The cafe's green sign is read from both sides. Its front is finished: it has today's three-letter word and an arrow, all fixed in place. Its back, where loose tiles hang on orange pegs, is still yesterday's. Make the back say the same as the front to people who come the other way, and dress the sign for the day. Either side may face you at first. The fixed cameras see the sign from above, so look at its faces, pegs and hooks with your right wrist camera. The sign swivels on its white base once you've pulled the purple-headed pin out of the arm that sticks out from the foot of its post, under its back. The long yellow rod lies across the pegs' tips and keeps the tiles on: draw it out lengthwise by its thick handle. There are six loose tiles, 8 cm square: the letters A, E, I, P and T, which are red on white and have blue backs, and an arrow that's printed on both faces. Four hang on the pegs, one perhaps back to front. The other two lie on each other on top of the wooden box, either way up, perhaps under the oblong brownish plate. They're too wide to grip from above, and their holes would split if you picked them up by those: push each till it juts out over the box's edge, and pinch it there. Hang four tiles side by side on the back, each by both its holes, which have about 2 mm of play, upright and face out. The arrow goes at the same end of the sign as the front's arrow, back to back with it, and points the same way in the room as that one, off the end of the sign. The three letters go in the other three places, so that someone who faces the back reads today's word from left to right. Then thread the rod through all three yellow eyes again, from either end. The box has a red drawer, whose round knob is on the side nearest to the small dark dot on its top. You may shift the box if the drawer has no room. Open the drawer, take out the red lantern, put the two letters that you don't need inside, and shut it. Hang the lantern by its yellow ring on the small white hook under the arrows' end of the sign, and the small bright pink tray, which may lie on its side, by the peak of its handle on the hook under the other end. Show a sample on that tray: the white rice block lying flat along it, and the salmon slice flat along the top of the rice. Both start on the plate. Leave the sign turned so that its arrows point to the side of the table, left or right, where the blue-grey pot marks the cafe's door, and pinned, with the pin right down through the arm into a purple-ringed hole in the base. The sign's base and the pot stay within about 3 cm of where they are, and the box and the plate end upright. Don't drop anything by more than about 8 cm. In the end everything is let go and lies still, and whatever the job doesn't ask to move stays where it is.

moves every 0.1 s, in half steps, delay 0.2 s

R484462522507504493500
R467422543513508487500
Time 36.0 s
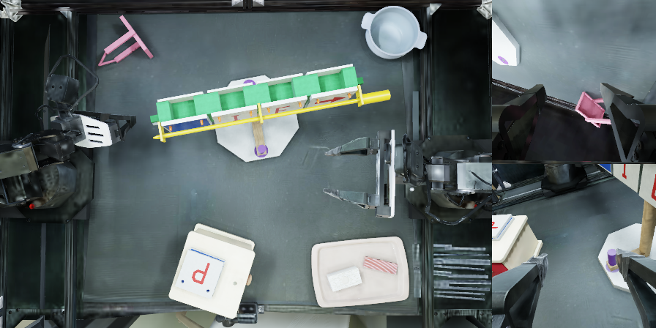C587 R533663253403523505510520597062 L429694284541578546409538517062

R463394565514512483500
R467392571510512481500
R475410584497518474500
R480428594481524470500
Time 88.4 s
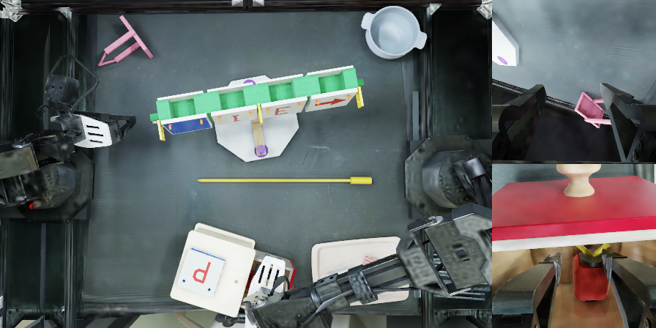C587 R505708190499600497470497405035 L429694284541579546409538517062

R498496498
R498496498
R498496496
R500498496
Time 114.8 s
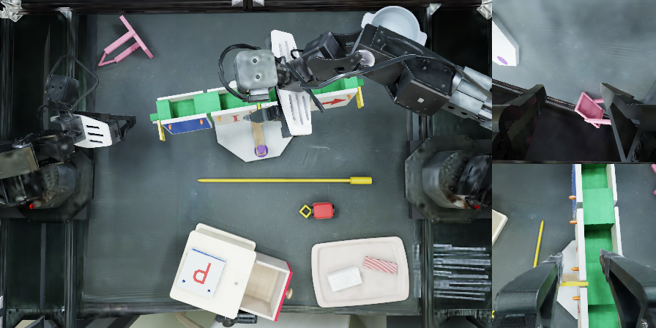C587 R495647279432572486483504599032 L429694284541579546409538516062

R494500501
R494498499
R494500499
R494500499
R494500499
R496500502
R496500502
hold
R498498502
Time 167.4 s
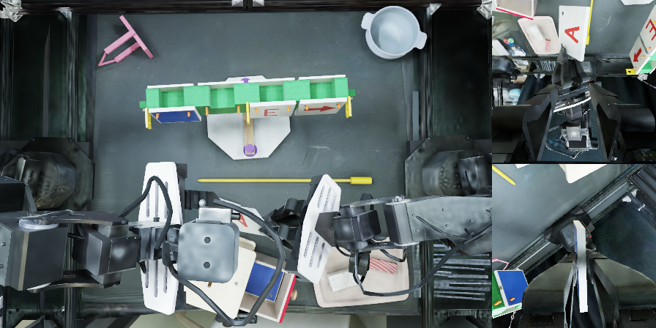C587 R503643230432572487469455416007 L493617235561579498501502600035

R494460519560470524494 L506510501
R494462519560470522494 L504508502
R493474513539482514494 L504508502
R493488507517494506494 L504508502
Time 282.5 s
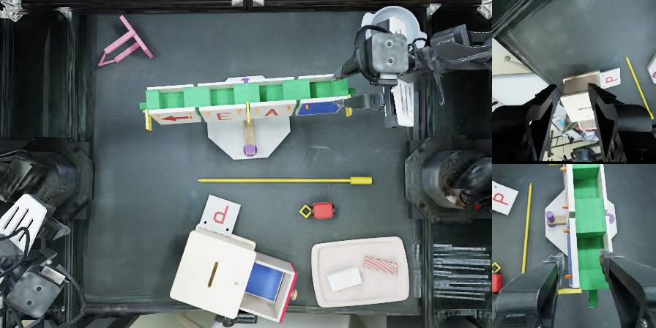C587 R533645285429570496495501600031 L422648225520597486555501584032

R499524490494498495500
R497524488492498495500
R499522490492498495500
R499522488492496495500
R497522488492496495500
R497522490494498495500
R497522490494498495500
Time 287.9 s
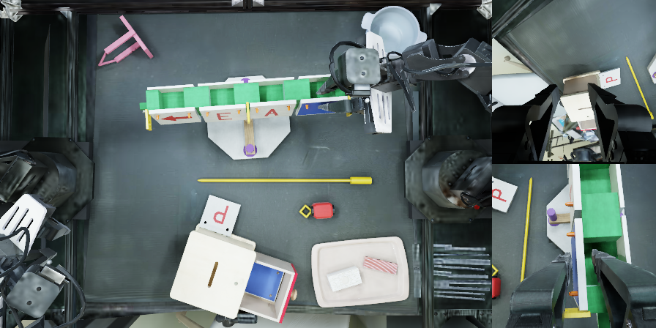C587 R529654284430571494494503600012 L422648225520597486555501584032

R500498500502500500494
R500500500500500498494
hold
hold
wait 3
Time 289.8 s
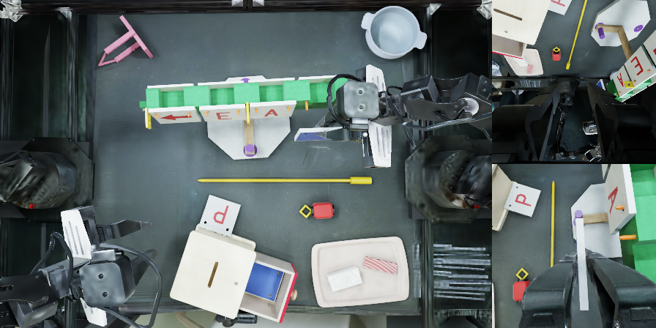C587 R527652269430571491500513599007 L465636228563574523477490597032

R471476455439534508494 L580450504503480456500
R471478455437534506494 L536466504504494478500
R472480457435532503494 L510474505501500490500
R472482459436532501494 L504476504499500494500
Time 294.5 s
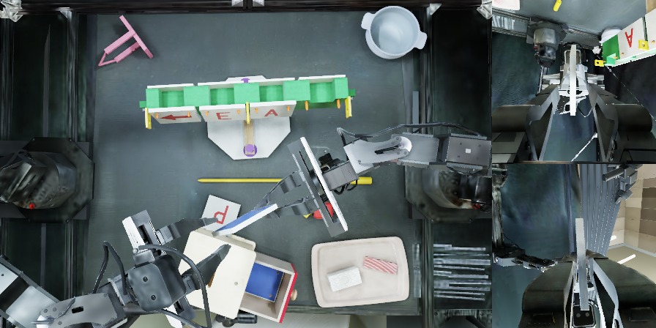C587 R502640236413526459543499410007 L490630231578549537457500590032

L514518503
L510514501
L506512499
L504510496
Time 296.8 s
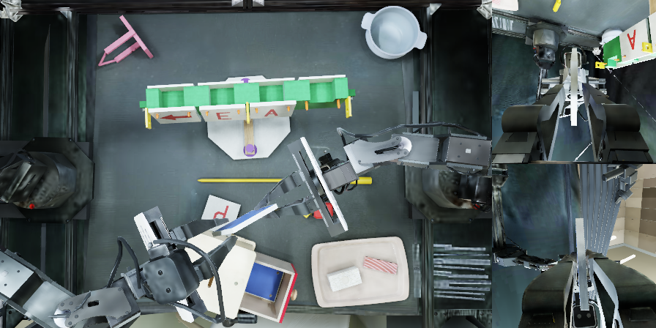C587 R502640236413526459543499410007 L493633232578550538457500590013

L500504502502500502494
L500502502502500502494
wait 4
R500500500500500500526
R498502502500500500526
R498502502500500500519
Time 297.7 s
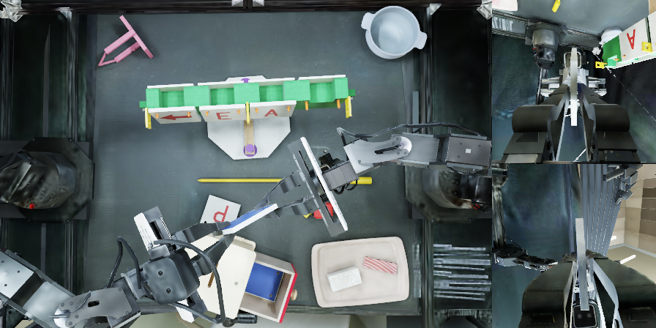C587 R502640236413526459542499409007 L493633232578550538457499590007

R500500500
hold
hold
hold
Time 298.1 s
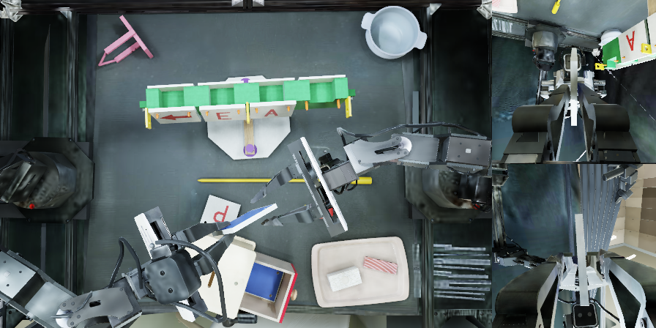C587 R502640236413525459542499409031 L493634232577551538457498590007

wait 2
R517514510
R534524520
R545530527
R549534527
R532522517
R515512508
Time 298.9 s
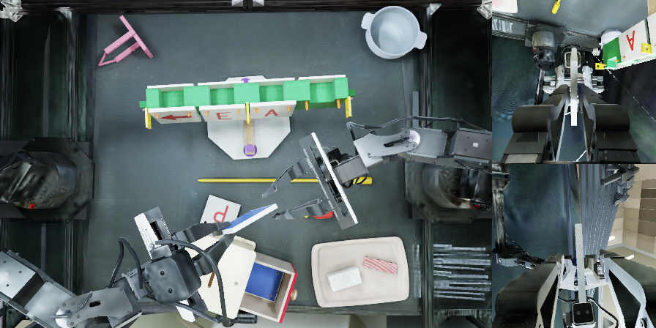C587 R507644238413525458543500410031 L493633232578550538457498590007

R504506500 L500500500519514508494
R502504502 L498500500540526518494
R500504502 L498500504552534525494
R502504502 L496502504555536528494
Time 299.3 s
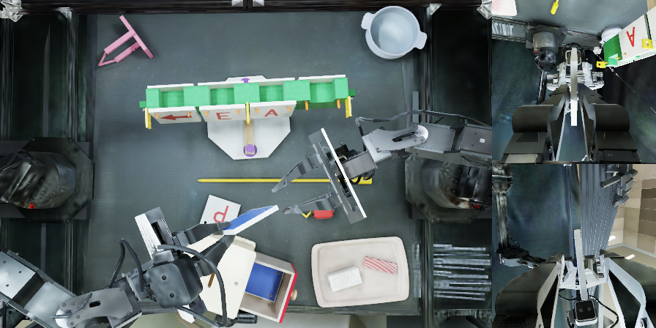C587 R510645240413525459543499410031 L493633232578550538462490592007

L496504504555536528494
R500504502 L496504502555536528494
R500504502 L496506504555538528494
L494506503555538528494
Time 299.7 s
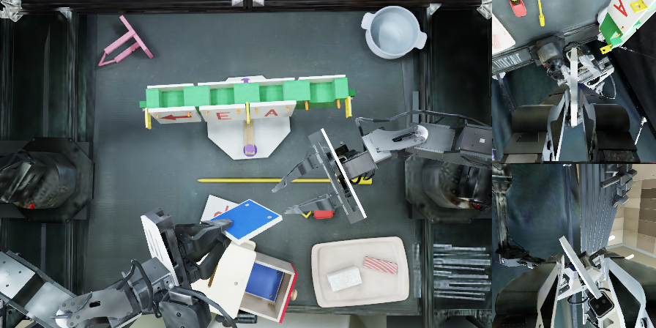C587 R510645240413525458543499410031 L493632233578550537489452587007

L494504503555536528494
R500504502 L494506503555536528494
R500504502 L494504501555536528494
L494504501555536528494
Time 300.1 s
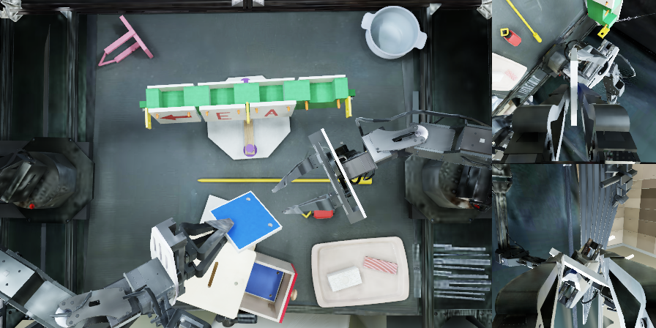C587 R510645240413525458543499410031 L494632233579549536519424562007

L494504501555536528494
L494504501553536528494
L494506499553534528494
L494506499555534528494
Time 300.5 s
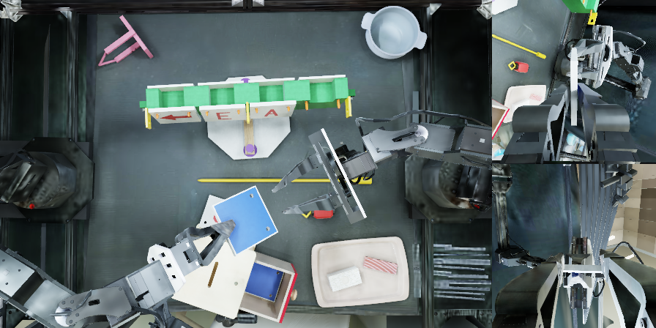C587 R510645240413525458543499410031 L494631233579550536545413522007

L494506499555536530494
L494506499555536530494
L494506499555534528494
L494506499553534528494
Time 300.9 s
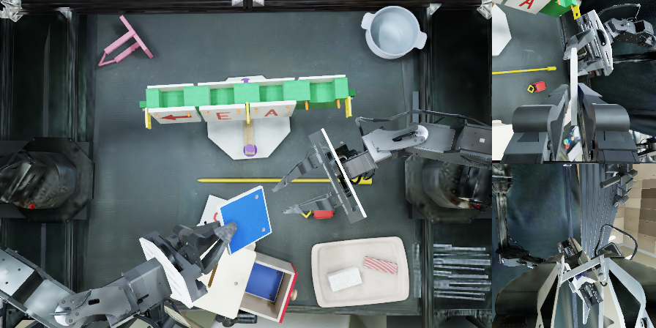C587 R510646240413525459543499410031 L494631233579550535559423477007

L494506499555534528494
L494508499555536528494
L494506499555536528494
L494508499555536528494
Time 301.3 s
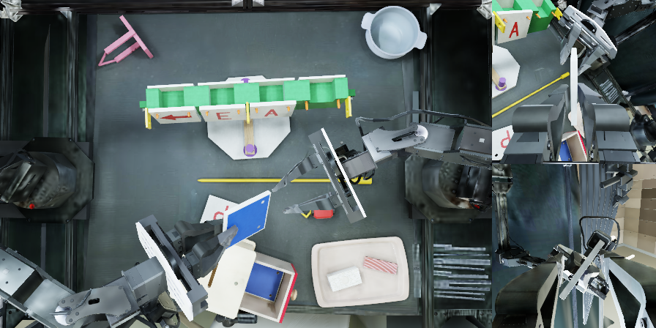C587 R510646240413525459543499410031 L495631232578551536561449439007

L494508499555534528494
L494510499555534528494
L494510499534522518494
L494508501513508509494
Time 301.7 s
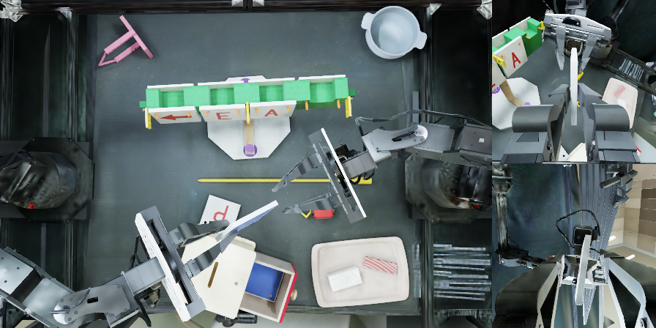C587 R510646240413525459543499410031 L495631231578551536548487413007

L494506501
L494508501
L496508502
L496506502
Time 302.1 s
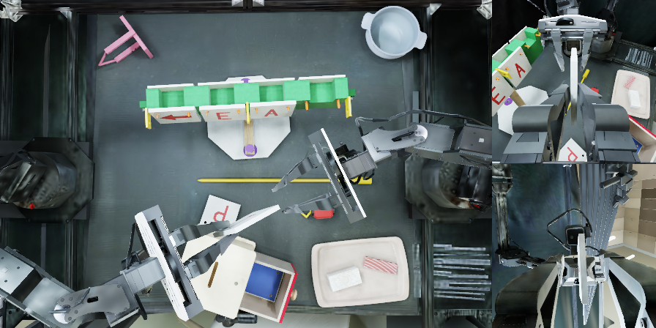C587 R510646240413525458543499410031 L495631231578551536542499409007

L494506501
L494506501
L496506502
L496506502
L494506501
L494506501
L496506502
L496506502
L496508502
L496506500
L496506500
L496506500
L496506502
L496506502
L496504502
L496504502
L496504502
L496504502
L496502504
L498506502
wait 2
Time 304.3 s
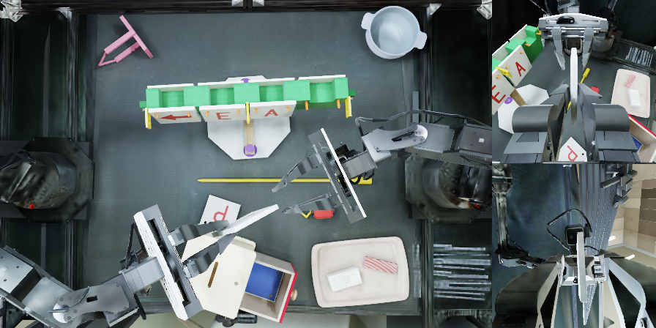C587 R510646240413525458543499410031 L494632231578552536542499409007

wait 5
R489490489498500502500
R478480480
R470472475
R469466473500498504500
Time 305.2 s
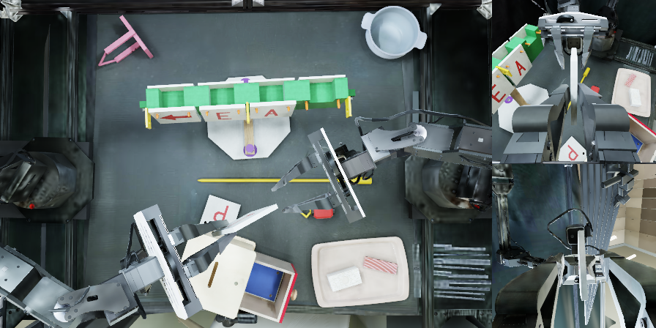C587 R510646240412525459542498409031 L494632232578552536542499409007

R468466479
R468466481
R480474484
R489480489
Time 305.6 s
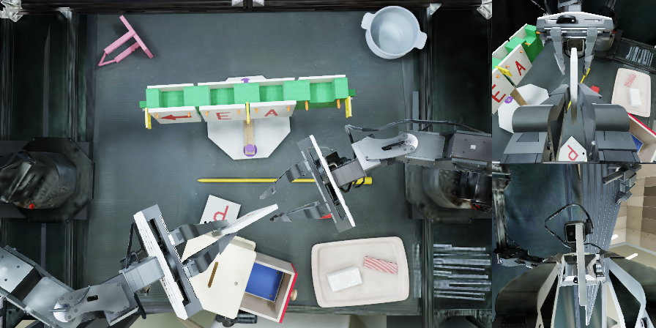C587 R505643237412525459542498409031 L494632232578552536542499409007

R495484491
R497486494
R497486494
R497486494
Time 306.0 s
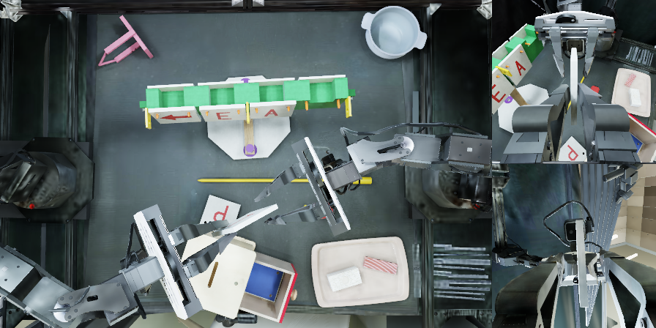C587 R503641236412525459542498409031 L494632232578552536542499409007

R497486494
R497486494
R497486494
R497486494
R497486494
R497486494
R497486494
R497488492
R499496494
R500496498
hold
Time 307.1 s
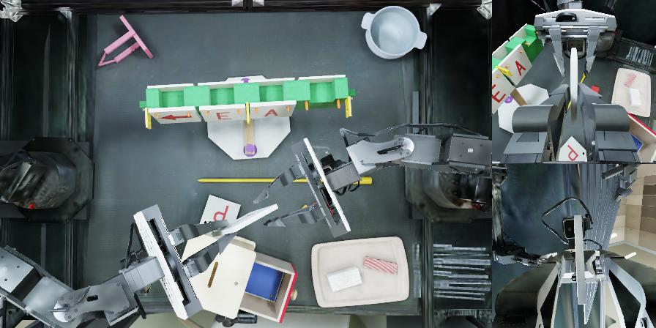C587 R503640235412524459542499409031 L494632232578552536542499409007

hold
R498498500500500502468
R498498500500500502468
R500498500500500500482
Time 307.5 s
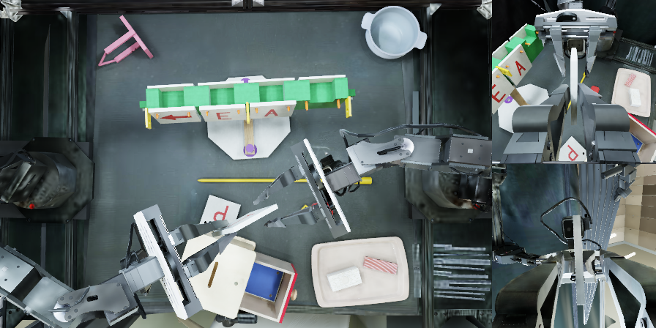C587 R503640235412524459542499409024 L494632232578552536542499409007

R500500500500500500494
R500500500500500500494
R500500500500500500494
hold
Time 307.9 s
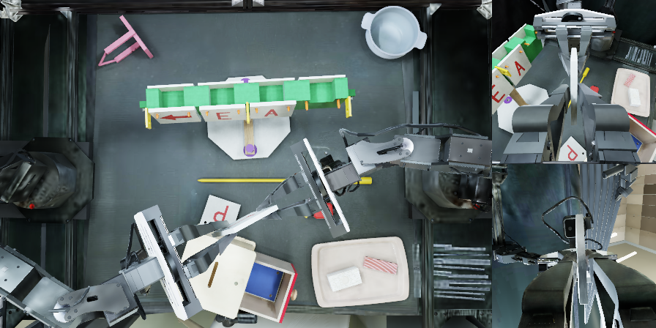C587 R502640235412524459542499409007 L494632231578552535542499409007

hold
hold
hold
L500498500500500498526
L500500500500500500526
L500500500500500500519
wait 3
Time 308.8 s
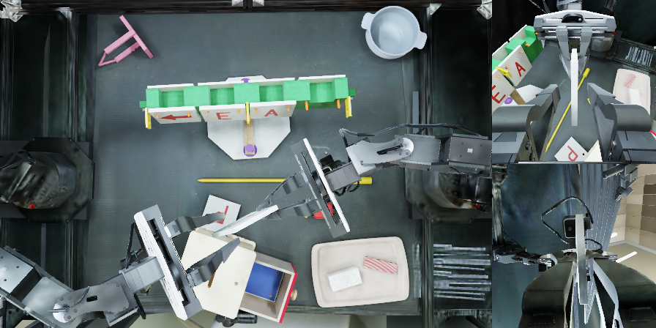C587 R502640235412524459542499409007 L494632231578551536542499409031

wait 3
L475486489
L452470479
L438474474486494499500
L438486478470488499500
L443506488454478499500
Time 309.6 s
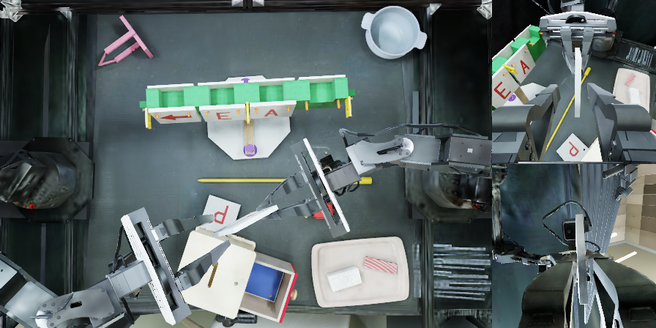C587 R502640235412524459542499409007 L489629230577552536543498410031

L444518494444472500500
R506498501523492508494 L444526496439468504500
R512498503547486517494 L444530496437468504500
R515494508562480522494 L442530494439464506500
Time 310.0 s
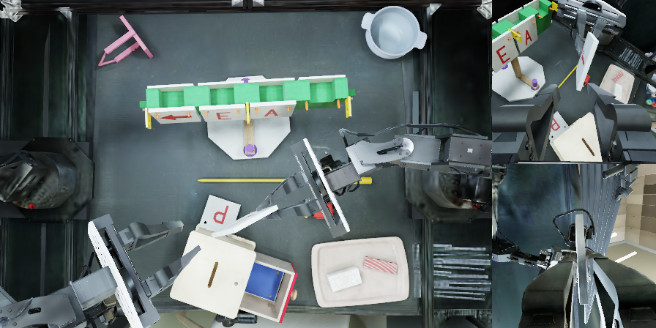C587 R502640235412524459542499409007 L480628229574559532554477419031

R517490514566480525494 L442532494441462508500
R518490518566480523494 L440532494443460510500
R518492518566478523494 L439532492443460510500
R518494518566478523494 L436532493444458512500
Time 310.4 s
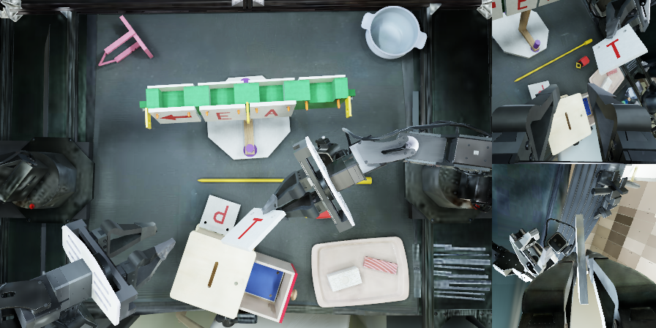C587 R505641235414529457551537423007 L468633229565573521572450452031

R518496520566478523494 L437534491446456515500
R520496522566478521494 L435534491448452517500
R520498524566478521494 L434534493450452519500
R521498528568476521494 L432532493454450521500
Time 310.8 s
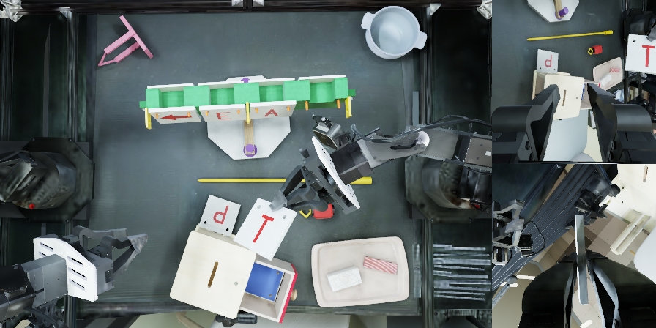C587 R508641237417535457554570453007 L456637228556582511583445493031

R521498528568476519494 L433532491455448524500
R521500530569476517494 L431530489457448526500
R521500532569476517494 L429530489459448528500
R522502536569474515494 L427530488461446530500
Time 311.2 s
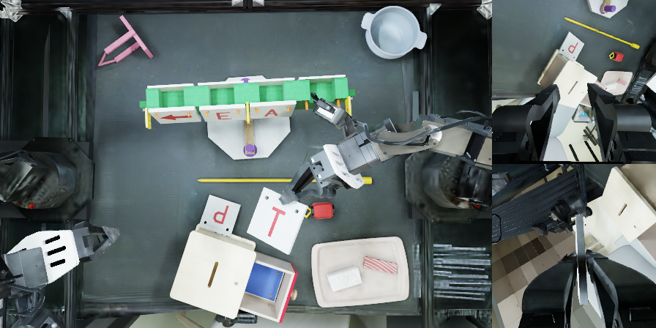C587 R512642241419542459550586488007 L445640227546589502584456530031

R522502538567474515494 L427530488465446531500
R522502540567474513494 L425530486468444533500
R524502543567474511494 L423530484470444535500
R524502545567474509494 L451522489481466526500
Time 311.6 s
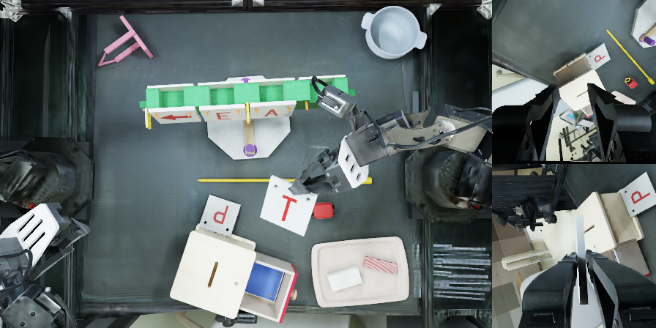C587 R516644246422552465539584538006 L430644226530595491570484570031

R525502547569474509494 L481514494493486513500
R527502549568472507494 L498510496499496508500
R527500551568472505494 L502510496
R528500555566472501494 L502510496
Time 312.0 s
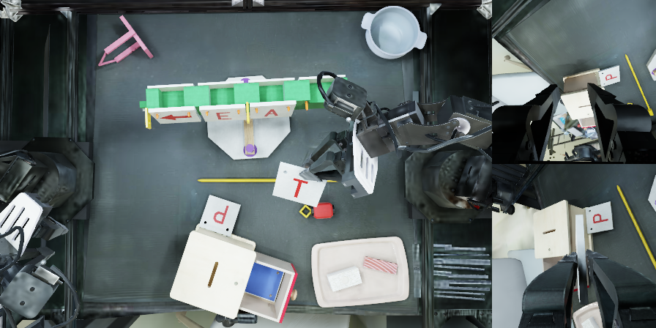C587 R520645253424560474524562575006 L422646225521597486556500583031

R528498555566472501494 L504508496
R530500557564472499494 L504508496
R530498559563472496494 L504508496
R521510550545482497494 L504508496
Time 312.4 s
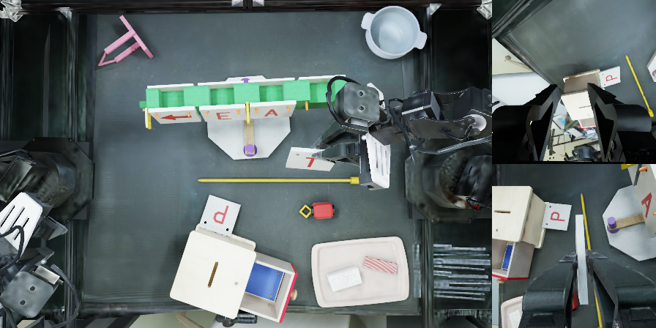C587 R525646260428567484508531595006 L422646225521597485556500583031

R512526543526492499494 L505508494
R504538537510498499494 L505508494
R504550535 L504508496
R504540523 L504508496
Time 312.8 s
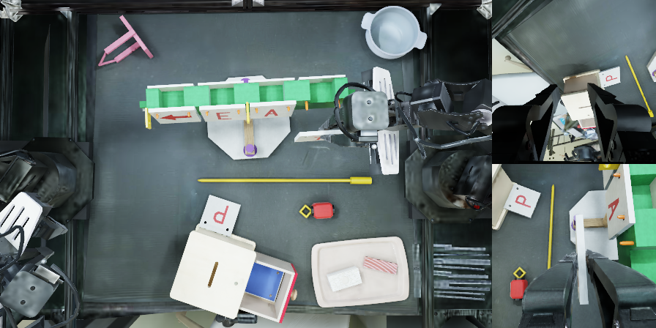C587 R528648269430571495494501600006 L422646225521597485556500583031

R503526512 L504508496
R502514504 L505508494
R502514502 L505508494
R502512502 L504508496
